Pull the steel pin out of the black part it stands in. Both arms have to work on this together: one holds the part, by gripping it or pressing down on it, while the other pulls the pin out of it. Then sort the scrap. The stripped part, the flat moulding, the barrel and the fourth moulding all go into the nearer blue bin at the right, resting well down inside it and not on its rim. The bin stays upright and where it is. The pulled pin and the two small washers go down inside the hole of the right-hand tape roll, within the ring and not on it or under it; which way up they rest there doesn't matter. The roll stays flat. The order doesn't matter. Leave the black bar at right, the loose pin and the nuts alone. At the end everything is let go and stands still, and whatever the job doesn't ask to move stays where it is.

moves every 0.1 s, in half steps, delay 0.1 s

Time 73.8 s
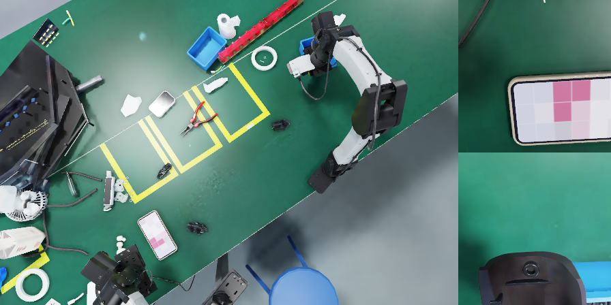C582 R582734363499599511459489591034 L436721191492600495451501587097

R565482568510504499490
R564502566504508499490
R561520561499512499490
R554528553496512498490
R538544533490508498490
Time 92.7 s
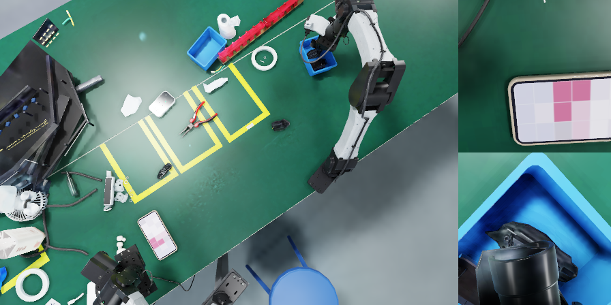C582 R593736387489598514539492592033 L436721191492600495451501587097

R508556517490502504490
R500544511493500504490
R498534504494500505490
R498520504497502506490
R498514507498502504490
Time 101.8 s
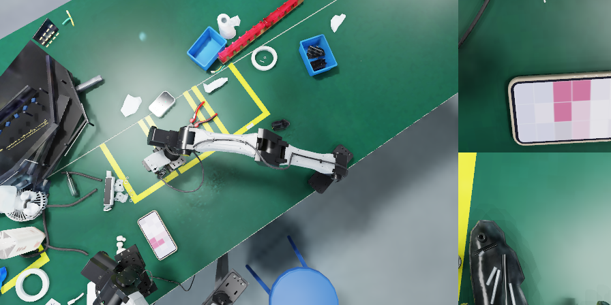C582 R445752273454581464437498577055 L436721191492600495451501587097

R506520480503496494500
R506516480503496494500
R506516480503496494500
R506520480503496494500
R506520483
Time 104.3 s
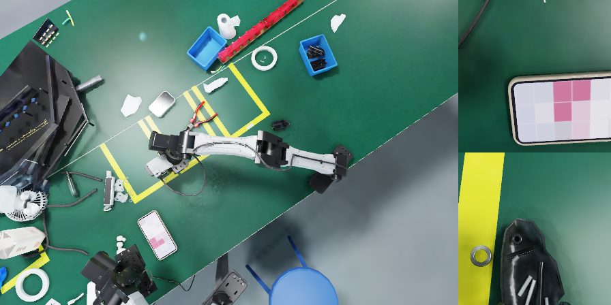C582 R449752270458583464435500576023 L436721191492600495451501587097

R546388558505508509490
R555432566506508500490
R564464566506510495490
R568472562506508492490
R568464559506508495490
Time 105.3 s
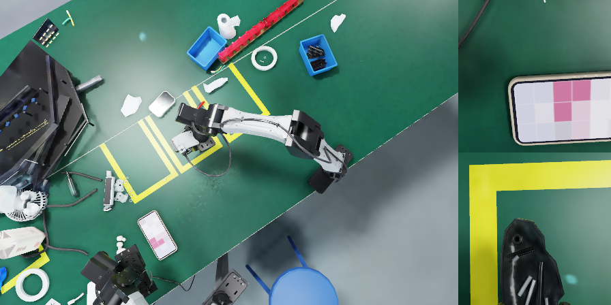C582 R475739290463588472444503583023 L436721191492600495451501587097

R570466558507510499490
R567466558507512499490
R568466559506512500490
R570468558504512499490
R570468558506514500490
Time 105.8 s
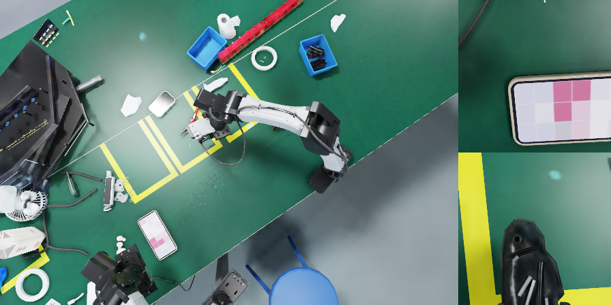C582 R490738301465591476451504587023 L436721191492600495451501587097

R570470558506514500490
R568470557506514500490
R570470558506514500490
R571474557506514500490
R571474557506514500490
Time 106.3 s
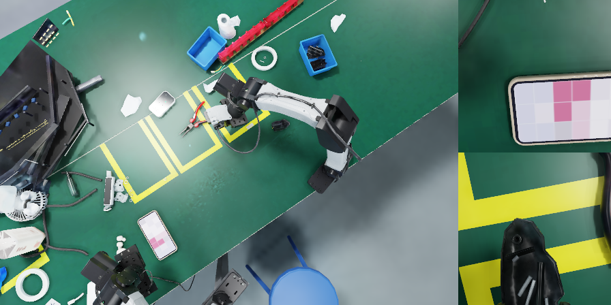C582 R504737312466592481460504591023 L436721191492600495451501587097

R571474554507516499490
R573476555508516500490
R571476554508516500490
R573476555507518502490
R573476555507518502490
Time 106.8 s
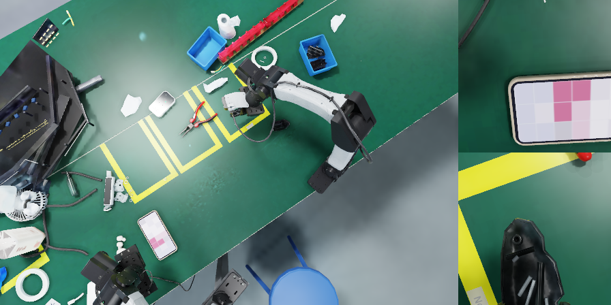C582 R519736323467593487471503596023 L436721191492600495451501587097

R571478554506518500490
R571478554507518499490
R573480552507518499490
R574480551507520499490
R576478553508520500490
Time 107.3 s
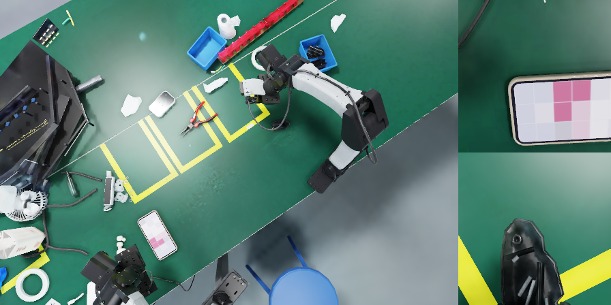C582 R534736334467594493485502599023 L436721191492600495451501587097

R577478551507520499490
R576480550507518499490
R574480551507518499490
R576480550508520500490
R574480548508520500490
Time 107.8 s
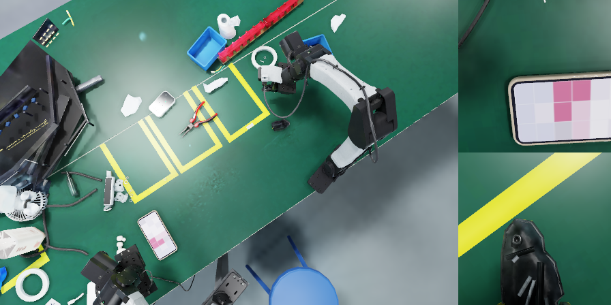C582 R549735345468595500499499600023 L436721191492600495451501587097

R573478550508520500490
R573478552508518500490
R571478554508518500490
R571476557511518500490
R571476562511518500490
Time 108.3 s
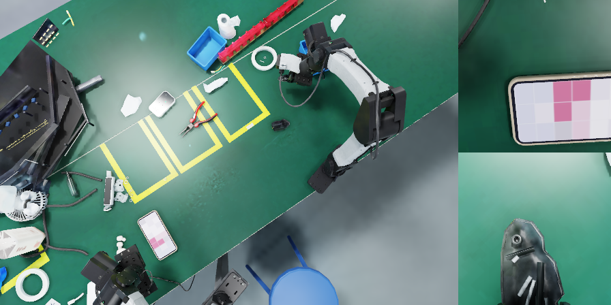C582 R564735354469595507514497599023 L436721191492600495451501587097

R570478564511518500490
R571482565510516499490
R572486564508516500490
R572486564508516500490
R572486564508518500490
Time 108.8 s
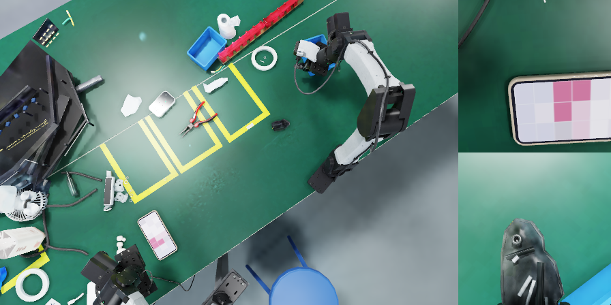C582 R579733364471594516527492596023 L436721191492600495451501587097

R571486562508518500490
R571486562508518500490
R564508555503516500490
R557532550494516500490
R546542542492512500490
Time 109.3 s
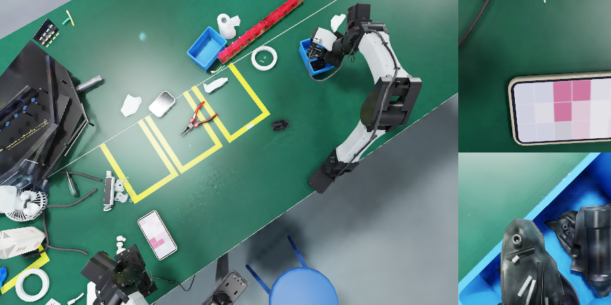C582 R593734375473594521538491592023 L436721191492600495451501587097

R530542530490508501490
R518536519493504501490
R509526513493502501490
R508520512
R508510514499502501490
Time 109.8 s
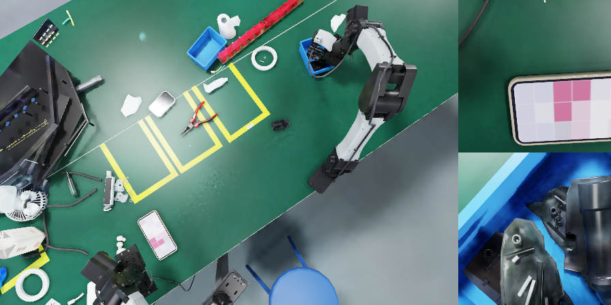C582 R597745377474596513541499591023 L436721191492600495451501587097

R508506514
R508500514
R508496514
R509494516503502500514
R508494514503502500511
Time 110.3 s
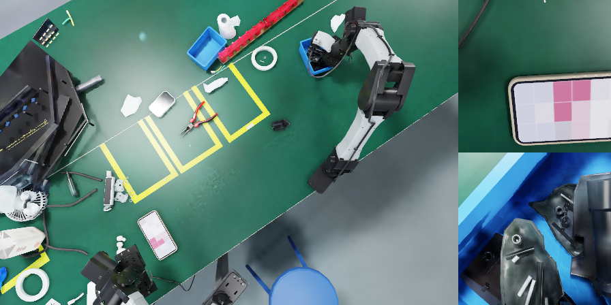C582 R597747377474596512541500591023 L436721191492600495451501587097

R509494516503502500509
R507494510
R504496507
hold
R499494499
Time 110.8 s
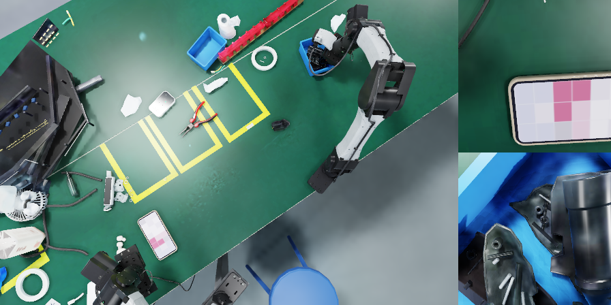C582 R598746379474596514542499591033 L436721191492600495451501587097

R500488497501500501500
R500464500508500500500
R499444499514500501500
R499432499516500499500
R497428497518500499500
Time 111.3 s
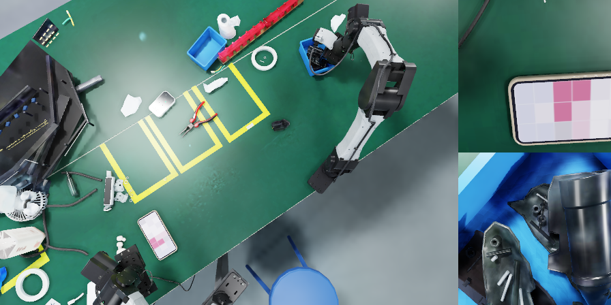C582 R598744380474595515542497591033 L436721191492600495451501587097

R497448494513500499500
R498468491506500500500
R498482489
R496484490
R498484491
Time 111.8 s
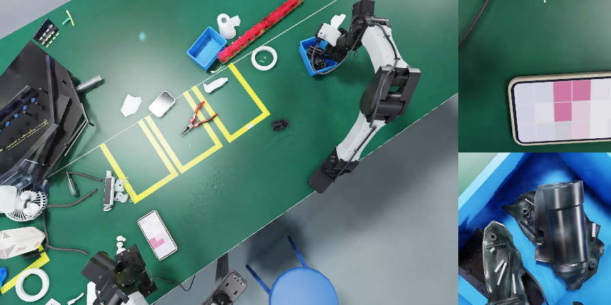C582 R598738380474595520542492590033 L436721191492600495451501587097

R498484491
R498484491
R497488494
R499494496
R497502497
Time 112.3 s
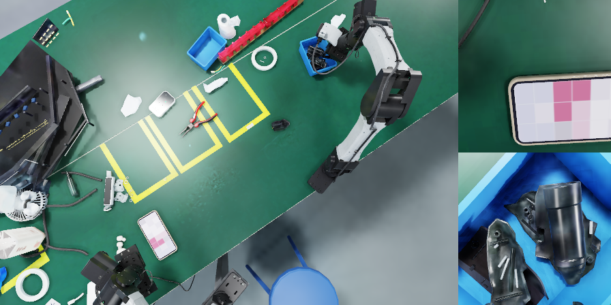C582 R598736379474594521542491590033 L436721191492600495451501587097

R497504497
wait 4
R493500501
R477500505
R453500511501496501500
R422500515501494501500
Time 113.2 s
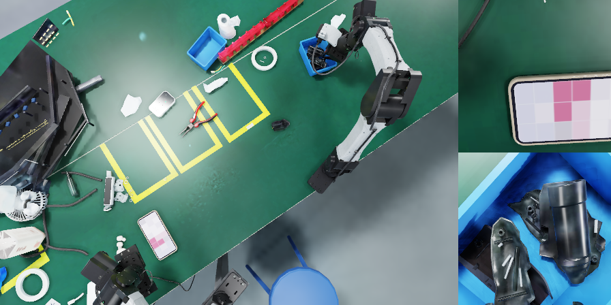C582 R597736379474594521542492590033 L436721191492600495451501587097

R389502521501492499500
R363502523501492499500
R345506523501492499500
R327518513499492499500
R311526495497494500500
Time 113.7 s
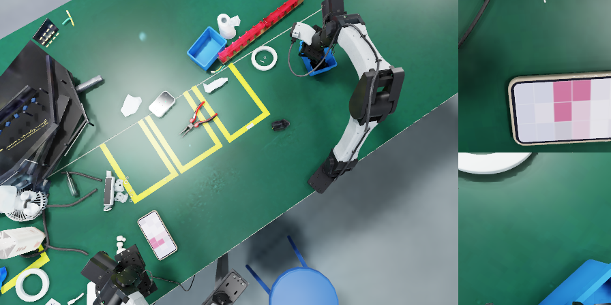C582 R571734380471594519532491594033 L436721191492600495451501587097

R294524477497494500500
R281522457497494500500
R272522436500494500500
R269524409500494503500
R274526382500494503500
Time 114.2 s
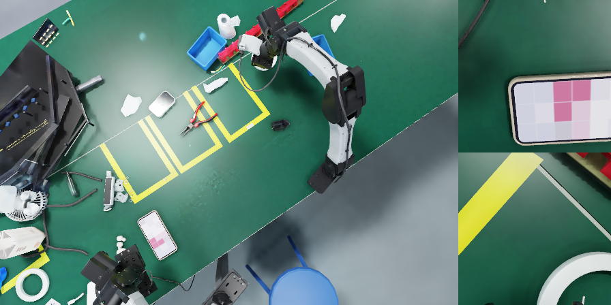C582 R525736368466593514517491598033 L436721191492600495451501587097

R282526358498496504500
R294528339498496504500
R309528320497496506500
R330528306497498506500
R351528297495498507500
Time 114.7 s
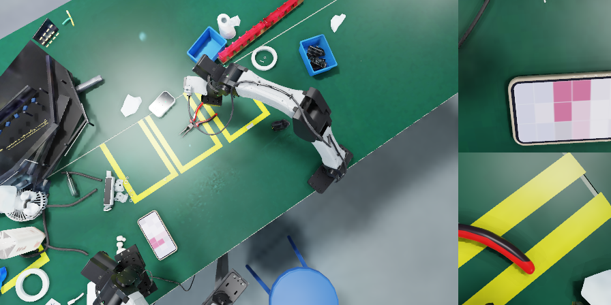C582 R481737331460591508503493600033 L436721191492600495451501587097

R372526297495500507500
R395526300494500505500
R416528311494502505500
R435528326494502505500
R451528349496504504500
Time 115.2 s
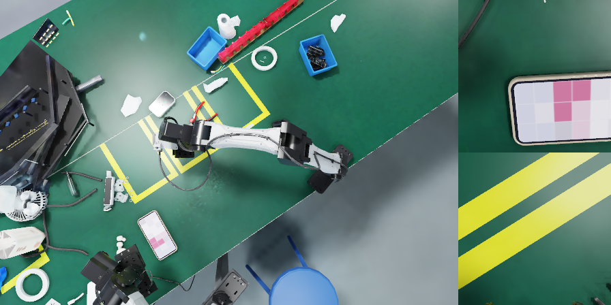C582 R458738285455589498492498600033 L436721191492600495451501587097

R461526378498504504500
R470524411500506503500
R478524447500508503500
R484522480501508501500
R485522498503508500500
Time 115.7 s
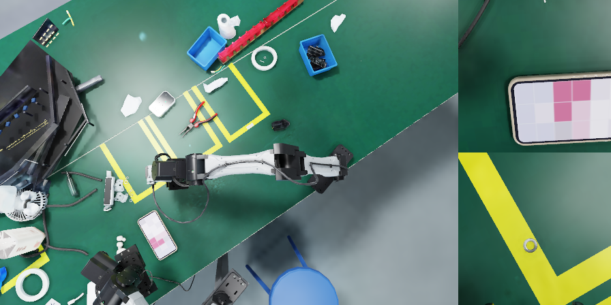C582 R453739262453588494489501599033 L436721191492600495451501587097

R487524504504508499500
R487524504506506500500
R489526502504506499500
R490526501504504499500
R492522500
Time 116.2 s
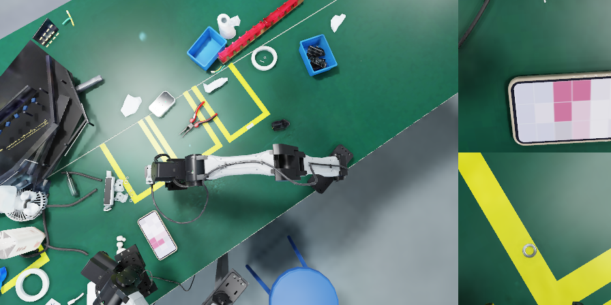C582 R453740262453588495491501600033 L436721191492600495451501587097

R494512497
R494500497
R494496497
hold
hold
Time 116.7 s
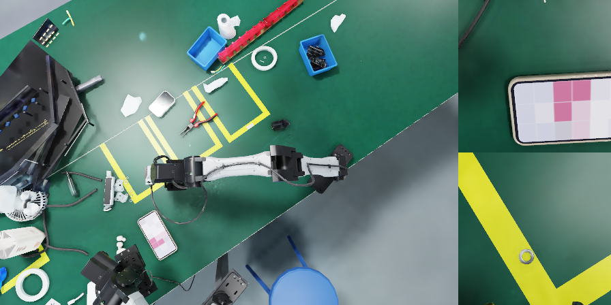C582 R452742262453588497492500600033 L436721191492600495451501587097

hold
hold
hold
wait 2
R487516495500500500493
R475532490500500500493
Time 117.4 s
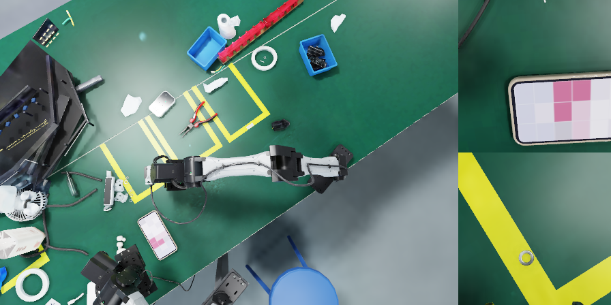C582 R451742262453588497492500600032 L436721191492600495451501587097

R480532494
R489538497
R489528500
R489520500
R492520500500502497500
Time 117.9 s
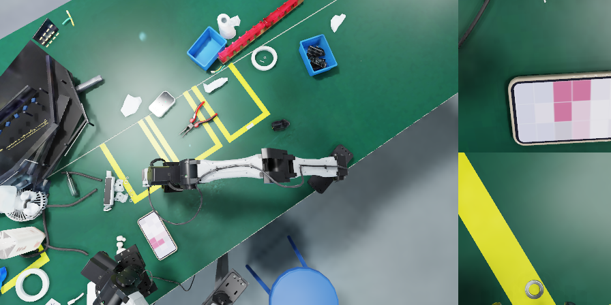C582 R448749260453588496492500600027 L436721191492600495451501587097

R494520503
R499520501
R501518501
R500516503
R499518501
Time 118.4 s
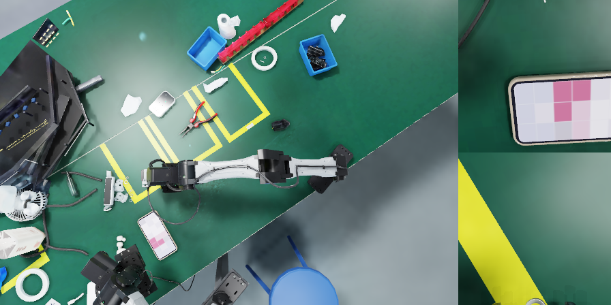C582 R446753260454589496492500600027 L436721191492600495451501587097

R499518501500500497500
R500516503
R503510503
R506504503
R507506502
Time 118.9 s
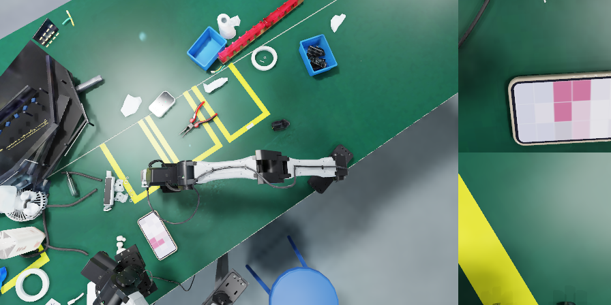C582 R445755260454588496492500600027 L436721191492600495451501587097

R507504502
R506504503
R506504503
R503504503
R503504503
R501504501
